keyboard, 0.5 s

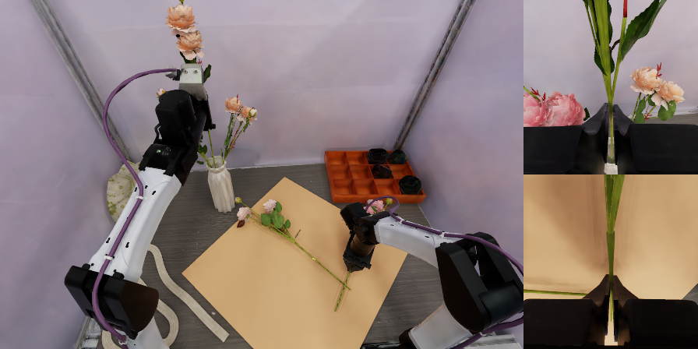R 261 804 344, 8 99 14, 87 0 -49, 4. L -167 368 596, 1 0 100, 100 2 -1, 5. Camera 831, -2 73 69, 100 3 0

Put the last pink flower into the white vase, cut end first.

R> a10 r55 w4 i3 q2 j1 x4 L> f67 w8 k1 x5
